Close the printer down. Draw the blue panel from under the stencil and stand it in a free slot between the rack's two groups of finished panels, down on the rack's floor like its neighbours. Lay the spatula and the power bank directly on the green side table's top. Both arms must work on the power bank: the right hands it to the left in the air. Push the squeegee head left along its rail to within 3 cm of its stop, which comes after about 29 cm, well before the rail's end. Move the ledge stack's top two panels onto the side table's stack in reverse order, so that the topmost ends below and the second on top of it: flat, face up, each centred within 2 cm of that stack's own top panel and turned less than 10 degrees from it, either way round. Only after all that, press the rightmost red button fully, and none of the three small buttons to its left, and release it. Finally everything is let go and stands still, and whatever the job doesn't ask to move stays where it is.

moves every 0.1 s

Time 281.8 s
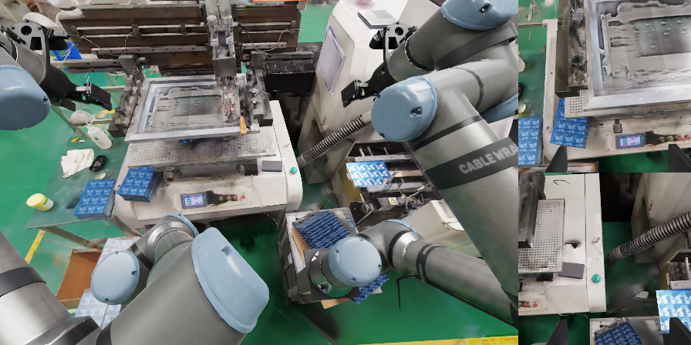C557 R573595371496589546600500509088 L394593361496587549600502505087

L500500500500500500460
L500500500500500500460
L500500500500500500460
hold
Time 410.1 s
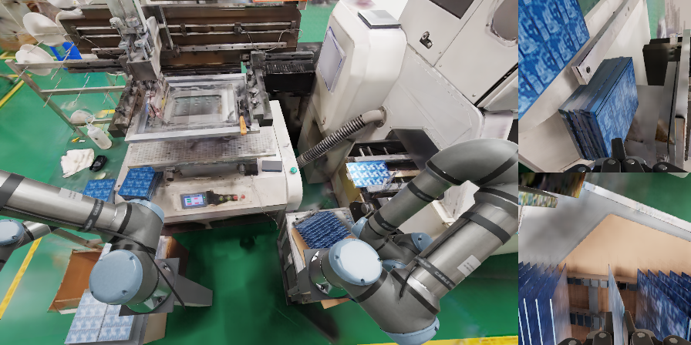C557 R629757312476595520547530417013 L325711351547544577523410538000

R502503497504500502510
R502502498503500502508
R503491495502500501505
R505479492
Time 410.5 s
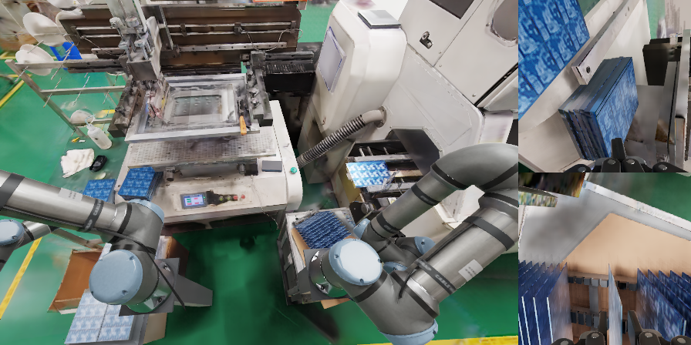C557 R629756311474594523547533418022 L325711351547544577523410538000

R504458499501500501524
R502440506500500500523
R500426515500500500540
R498418520500500500540
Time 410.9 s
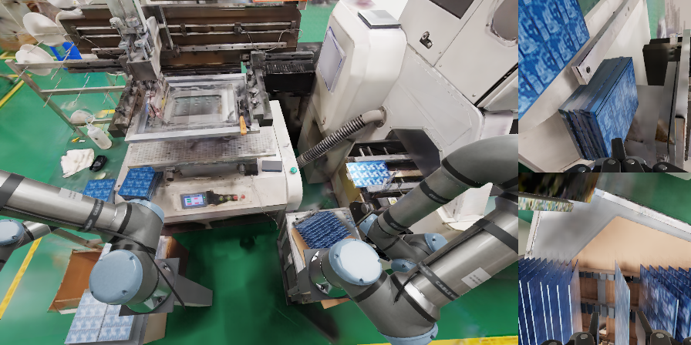C557 R630744312474594523547533418041 L325711351547544577523410538000

R497414523500500500540
R496412525500500500540
R497432519500500500531
R497454513500500500524
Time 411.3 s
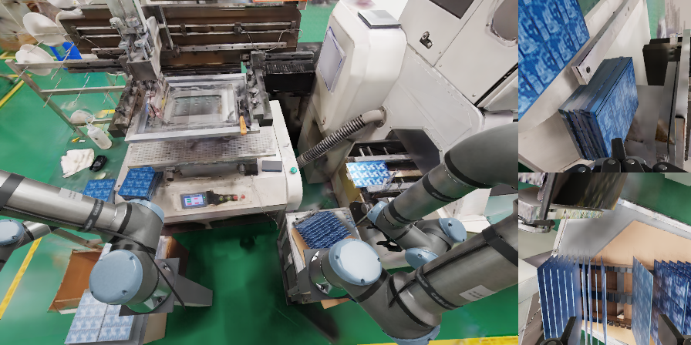C557 R630724317474594523547533418077 L325711351547544577523410538000

R498474507500500500516
R498487504500500500505
R499494502
R499497502
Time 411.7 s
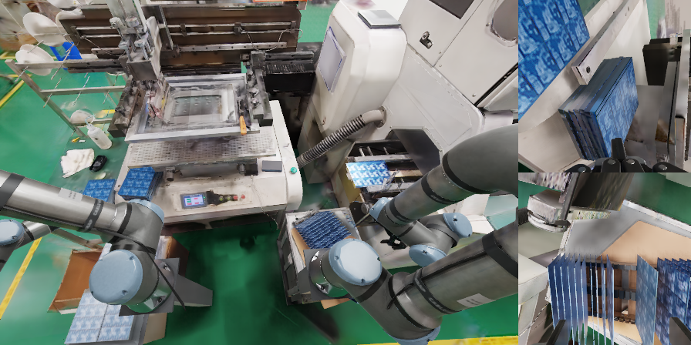C557 R629719318474594523547533418088 L325711351547544577523410538000

hold
hold
hold
hold
hold
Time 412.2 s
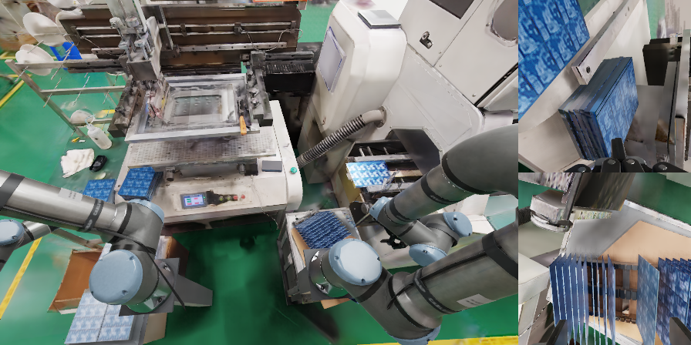C557 R629719319474594523547533418088 L325711351547544577523410538000

L503494496500500500540
L505488492500500500540
L511474484500500500540
L516462477500500500540
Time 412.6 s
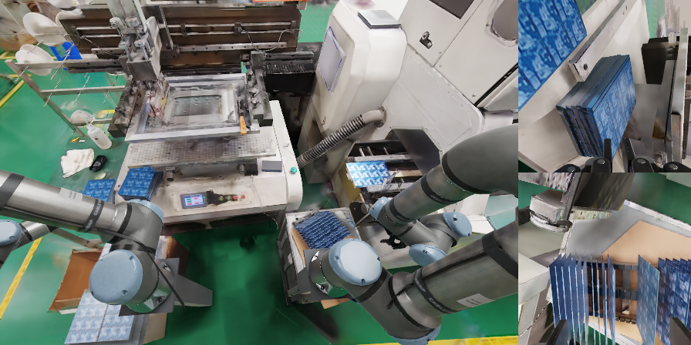C557 R629719319474594523547533418088 L326708350547544577523410538021

L514467480500500500540
L511475485500500500540
L507485491500500500529
L504492495500500500529
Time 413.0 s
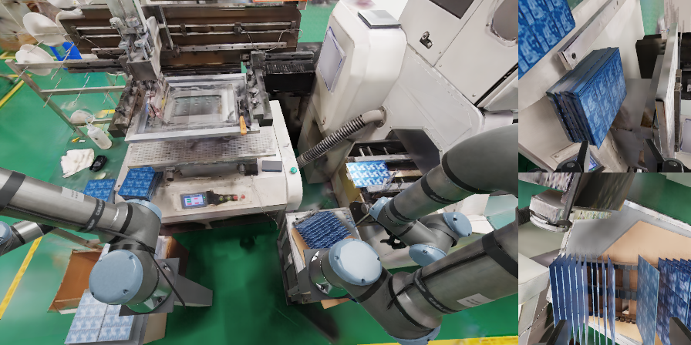C557 R629719319474594523547533418088 L329701346547544577523410538059

L502497498500500500518
hold
L499502501
L498503502
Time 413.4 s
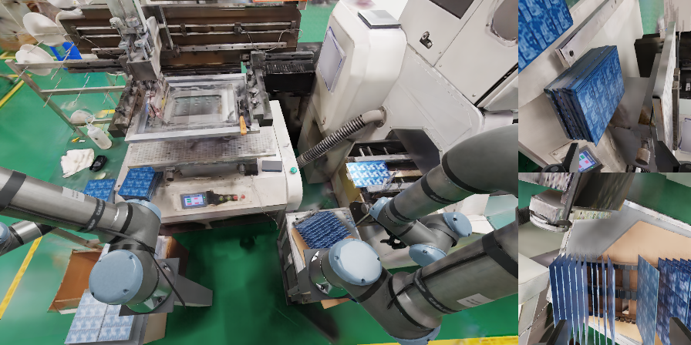C557 R629719319474594523547533418088 L330700345547544577523410538069

L498503502
L498503502
L498502501
hold
hold
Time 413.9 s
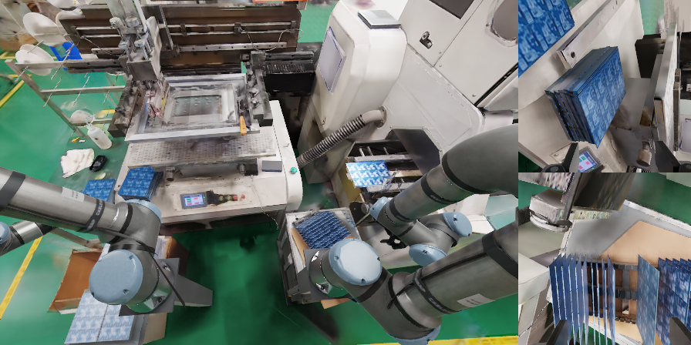C557 R629719319474594523547533418088 L329701345547544577523410538069

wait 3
L504498502499502500500
L514493509497505502500
L529485518493510505500
L547476528489516509500
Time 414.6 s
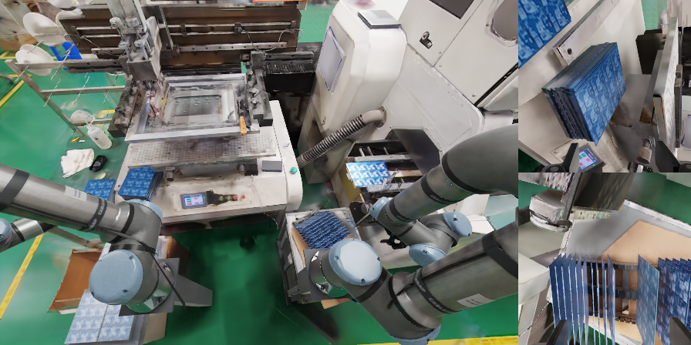C557 R629719319474594523547533418088 L332700347549547574525412539069

L567468536485522513500
L585461541481527518500
L601455541479530523500
L613451537478531529500
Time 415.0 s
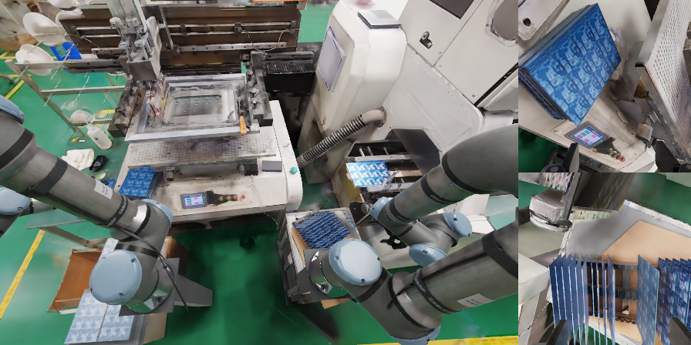C557 R629719319474594523547533418088 L351691357555563554545422544069

L590462526483524524500
L595460520485523528500
L599458513488521531500
L608452507491521536500
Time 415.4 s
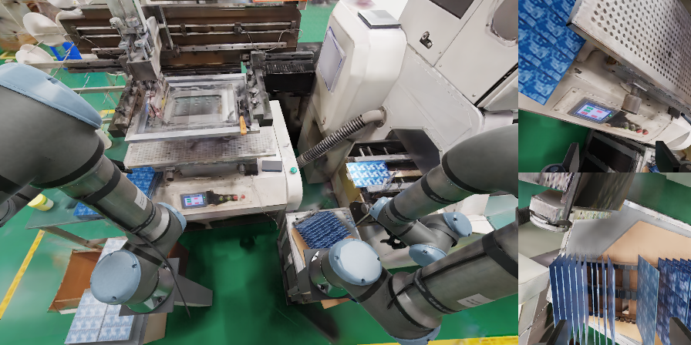C557 R629719319474594523547533418088 L374680363547582533570442541069

L613448500495520540500
L611446493500518541500
L604446486506515540500
L594448481510512536500
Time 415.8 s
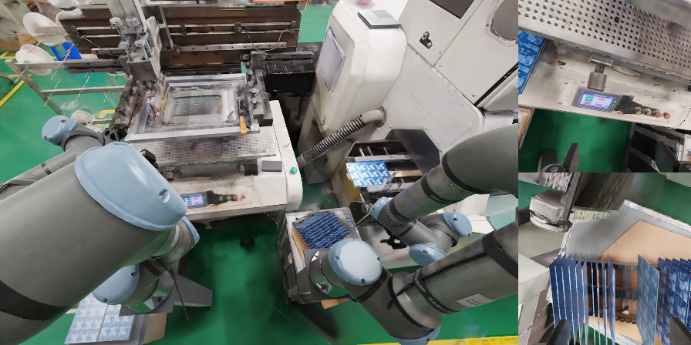C557 R629719319474594523547533418088 L401668362522594525591471529069

L582451477514509531500
L569457477515507525500
L554464478515505519500
L539474483512504513500
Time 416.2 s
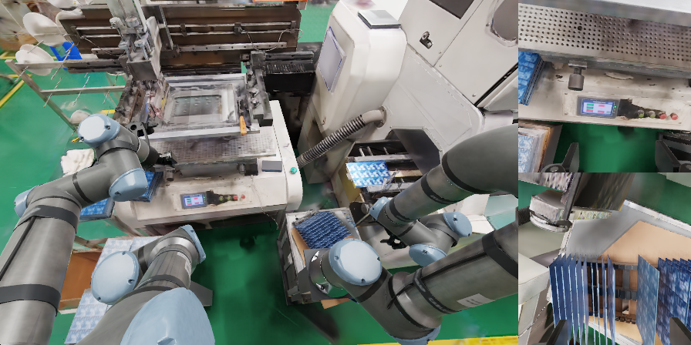C557 R629719319474594523547533418088 L419657357503594535597489521069

L524483488508502508500
L514491493505501504500
L507496496502501502500
L503498498
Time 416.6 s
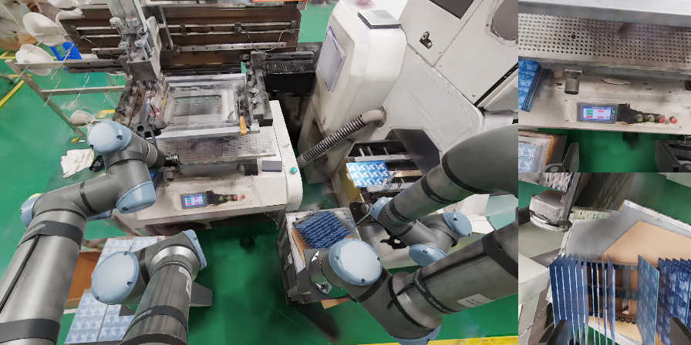C557 R629719319474594523547533418088 L423654355499592540598493519069

hold
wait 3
L502498502
L506492510500500501500
L514483522500500502500
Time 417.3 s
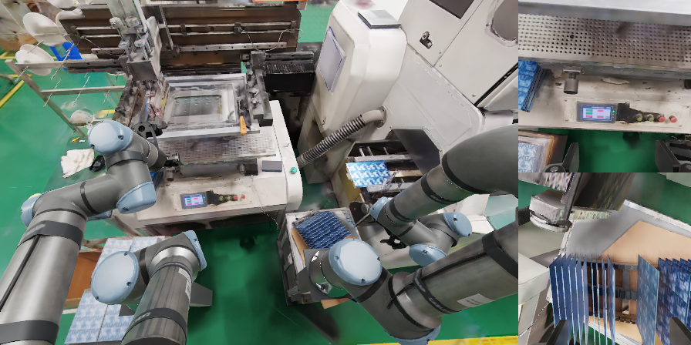C557 R629719319474594523547533418088 L424653355498592540598494518069

L525473537500501504500
L541465553501501505500
L560461567502502506500
L582461578504502506500
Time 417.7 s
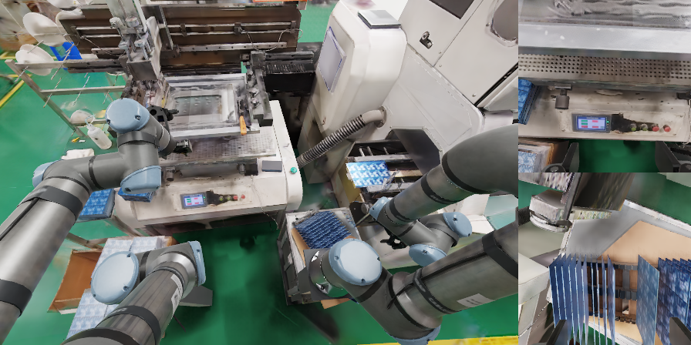C557 R629719319474594523547533418088 L432646366495592540599498517069

L604465582507502506500
L588475564506502504500
L602481559508502503500
L611487551508502502500
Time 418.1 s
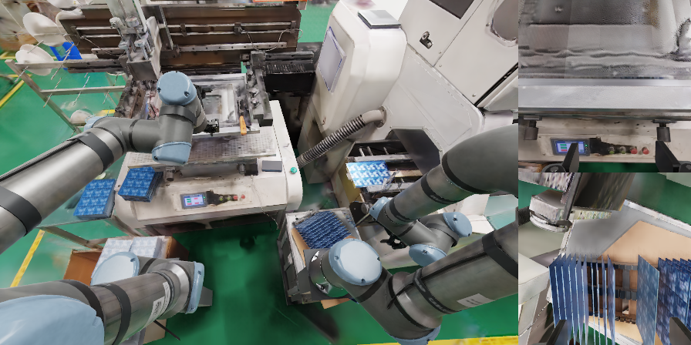C557 R629719319474594523547533418088 L455639383492589544599501515069

L619491545509502501500
L595494532507501500500
L587497524507501500500
L566499515505500499500
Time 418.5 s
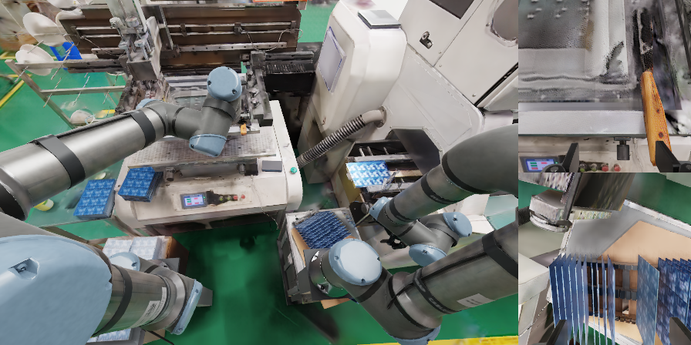C557 R629719319474594523547533418088 L479637392492586550599501514069

L546500510504500499500
L529500506
L516500503
L508500502
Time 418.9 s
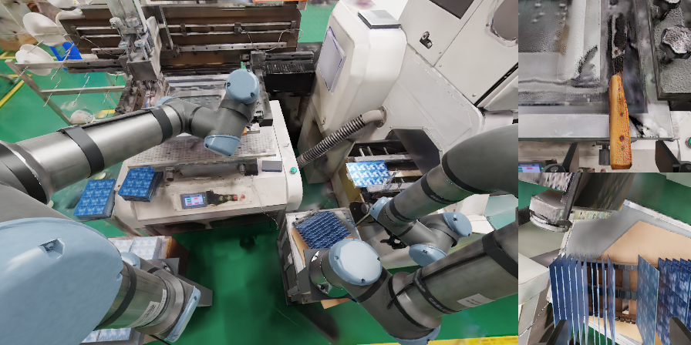C557 R629719319474594523547533418088 L488637394493585552599500514069

L504500502
L502500502
hold
hold
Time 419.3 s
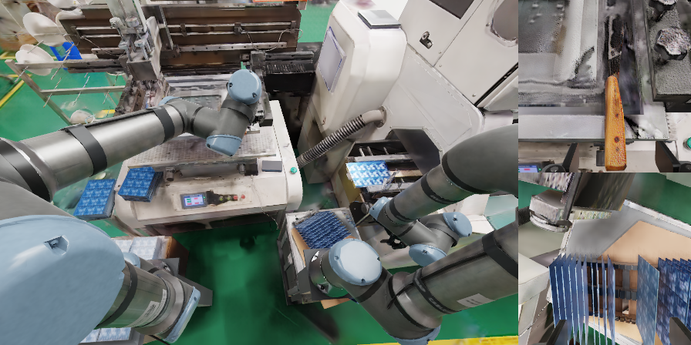C557 R629719319474594523547533418088 L489637394493585553599500514069

hold
hold
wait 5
L499504502500500500474
L499508504500500500474
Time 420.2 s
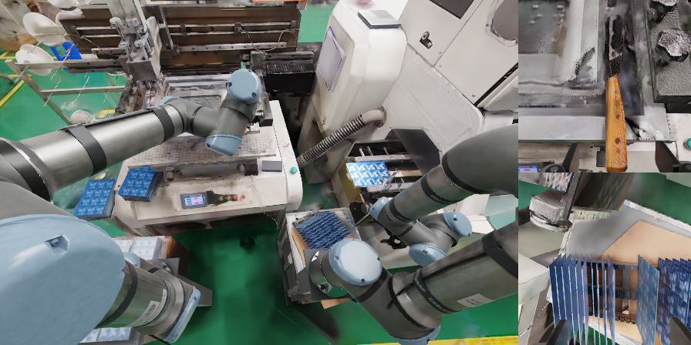C557 R629719319474594523547533418088 L488637394493585553599500514069

L499511507500500500474
L500513508
L500514509500500500488
L500513508
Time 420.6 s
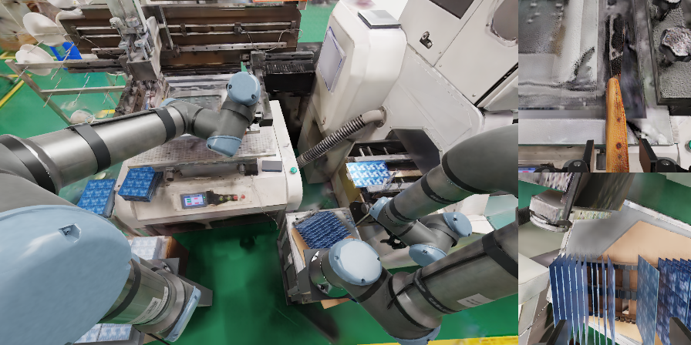C557 R629719319474594523547533418088 L488639396493585553599500514043

L500512508
L500511507
L500510507
L500509506
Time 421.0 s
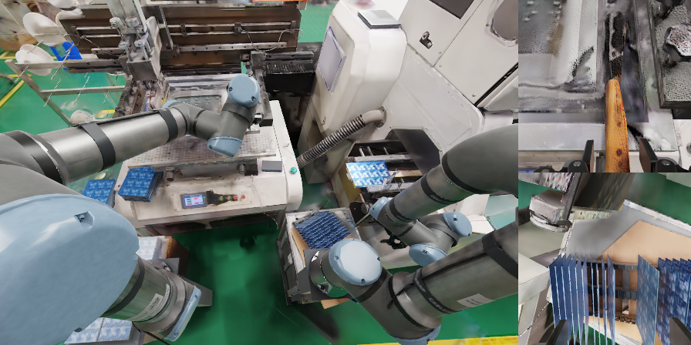C557 R629719319474594523547533418088 L488642398493585553599500514044

L500509505
L500508505
L500507504
L500507504
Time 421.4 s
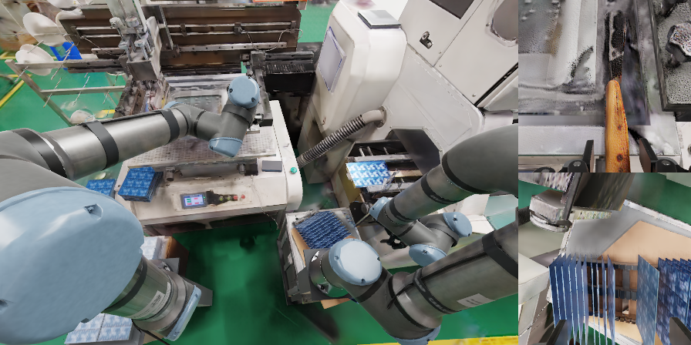C557 R629719319474594523547533418088 L488643399493585553599500514044

L500506504
L500506504
L500505503
L500505503
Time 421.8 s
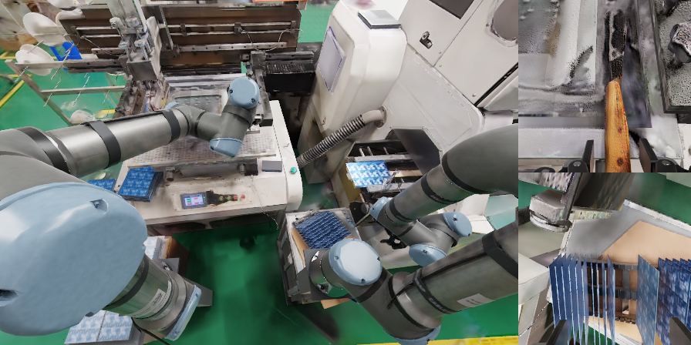C557 R629719319474594523547533418088 L488644400493585553599500514044

L500505503
L500505503
L500505503
L500505503
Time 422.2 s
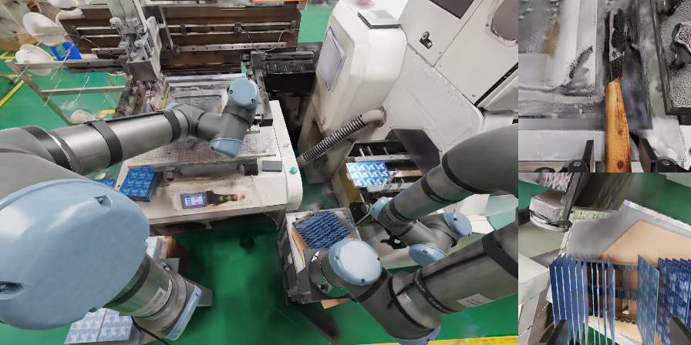C557 R629719319474594523547533418088 L488645400493585553599500514044

L500505503
L500505503
L500505503
L500504502
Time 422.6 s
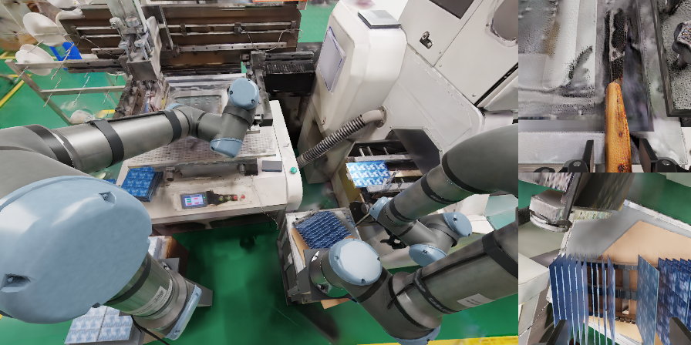C557 R629719319474594523547533418088 L488646401493585553599500514044

L500503501
L500503501
L501502500
hold
hold
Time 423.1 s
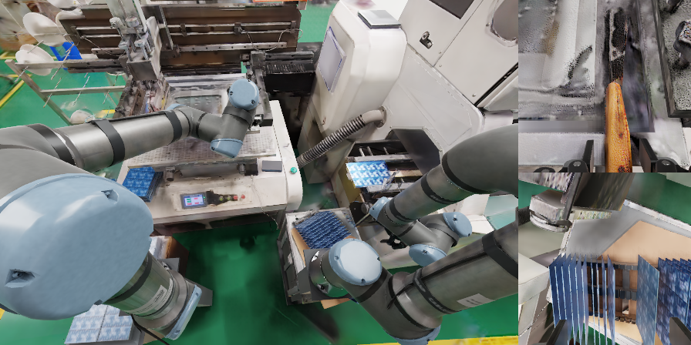C557 R629719319474594523547533418088 L488647401493585553599500514044

hold
hold
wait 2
L500500500500500501460
L499500500500500501460
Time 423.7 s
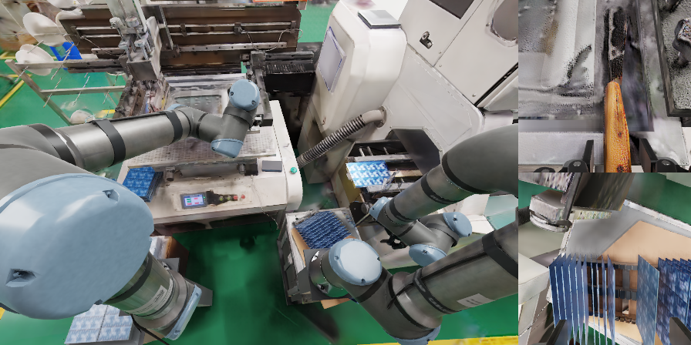C557 R629719319474594523547533418088 L488647401493585553599500514044

L499500501500500500460
L499499501
L500499501500500500470
L500499501500500500476
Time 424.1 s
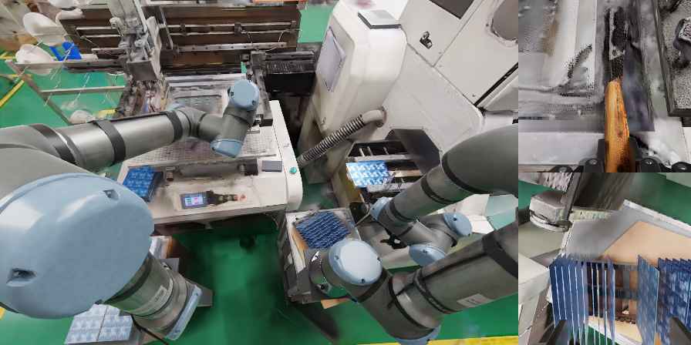C557 R629719319474594523547533418088 L488647401493585553599500514023

L500493500500500500476
L500488500500500500476
L494474491
L488461483
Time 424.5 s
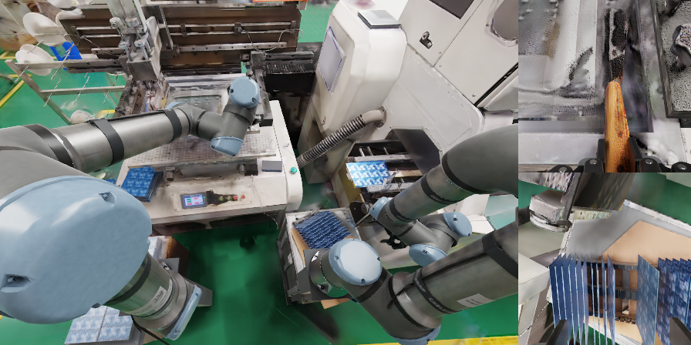C557 R629719319474594523547533418088 L487644401492585552599500514023

L488466483
L490474486
L494485491
L497492495
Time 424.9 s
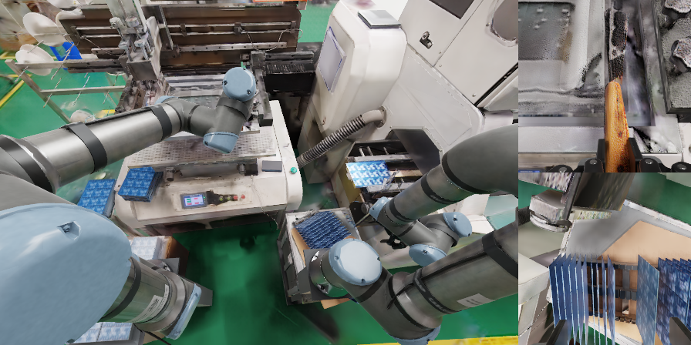C557 R629719319474594523547533418088 L485637397493585553599500514023

L498497497
hold
hold
hold
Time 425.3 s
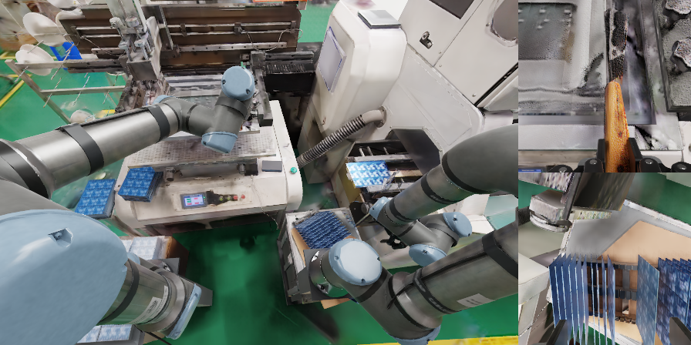C557 R629719319474594523547533418088 L485637397493585553599500514023

hold
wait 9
L483485493501504500490
L466471485502508499490
L449458477504511499490
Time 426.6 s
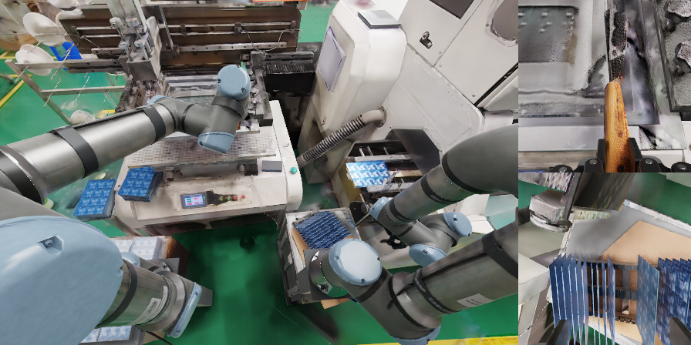C557 R629719319474594523547533418088 L481634396494584553599500511023

L438451472505514499490
L432447469505515499490
L447459475504512499490
L446458474504512499490
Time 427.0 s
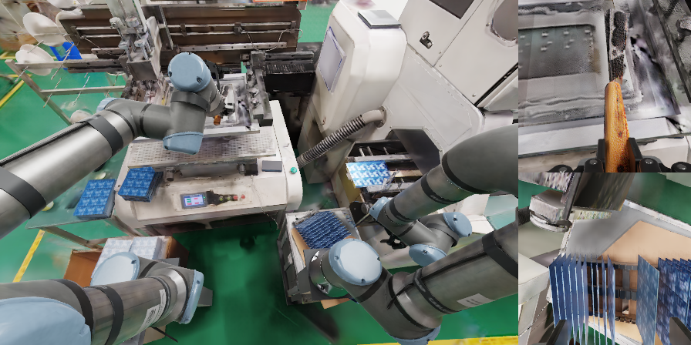C557 R629719319474594523547533418088 L467622389501582557600498500023

L445457474504512499490
L439452471505513499490
L434448469505514499490
L449459475504511499490
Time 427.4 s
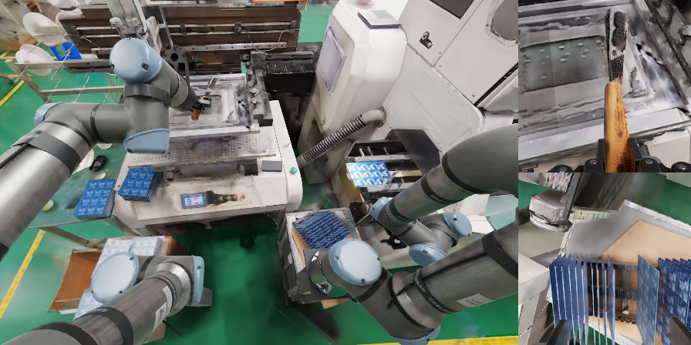C557 R629719319474594523547533418088 L452611383508580559599498489023

L447458475504512499490
L446457474505512499490
L440451472505514499490
L435446470506515498490
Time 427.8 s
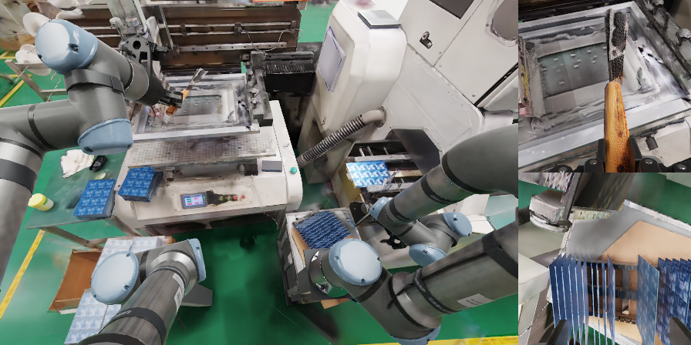C557 R629719319474594523547533418088 L439601377515578560598497479023

L450457476505512499490
L448455475505512499490
L446453474505512499490
L440449472506513498490
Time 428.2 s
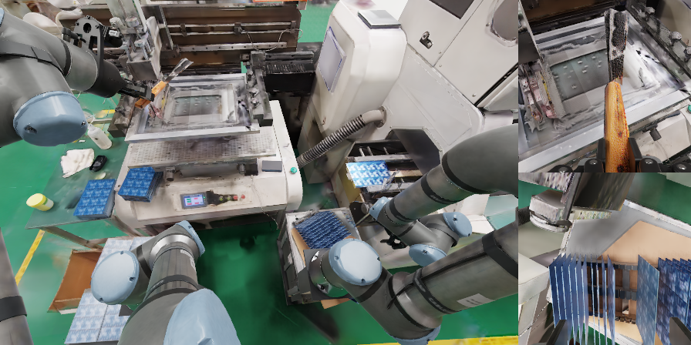C557 R629719319474594523547533418088 L425590371523576561595497468023

L435445470506514498490
L450456477505511498490
L449454476506511498490
L446453475506511498490
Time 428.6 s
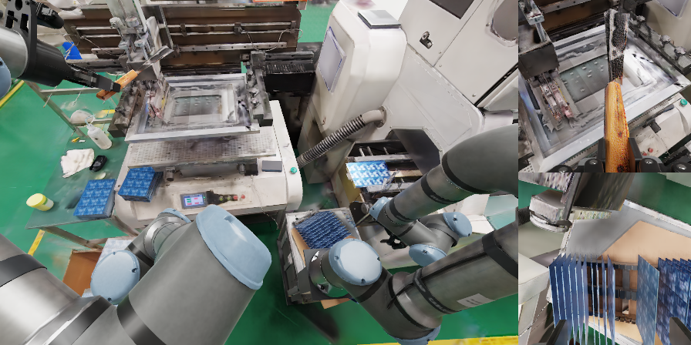C557 R629719319474594523547533418088 L411578364530574561591497458023

L440449473506513498490
L435445470506514498490
L449457477505511499490
L448456476505512499490
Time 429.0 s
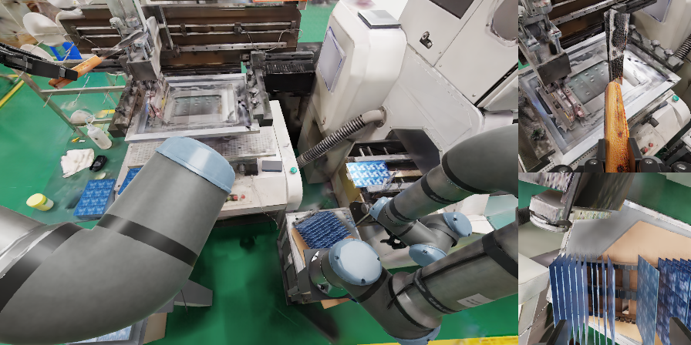C557 R629719319474594523547533418088 L397567358538571560586498449023

L446455474505512499490
L440450472505514499490
L451460477504511499490
L466472484503508499490
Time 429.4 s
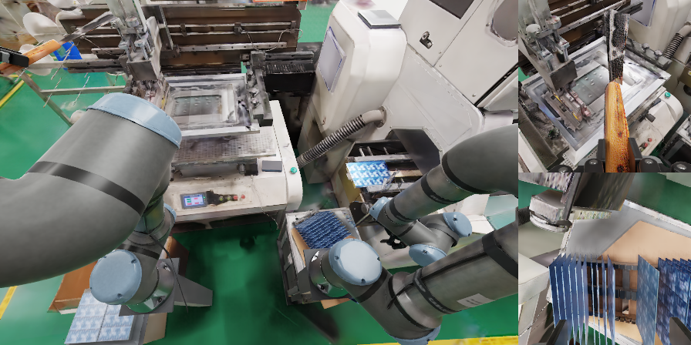C557 R629719319474594523547533418088 L384556352544568558580500440023

L480484490502504499490
L491492495
L496497497
L498499499
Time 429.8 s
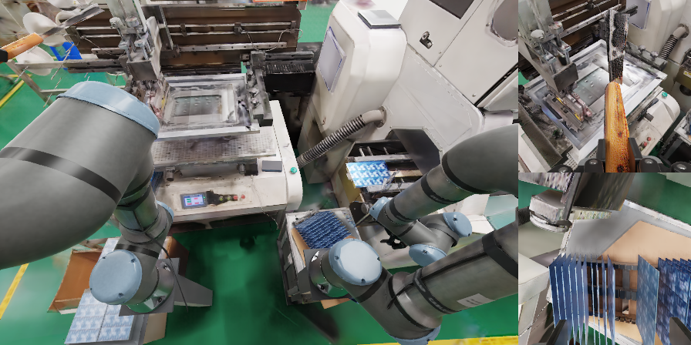C557 R629719319474594523547533418088 L380553351546567558578500438023

hold
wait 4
L499502501
L493506502499499500490
L484512504498499500490
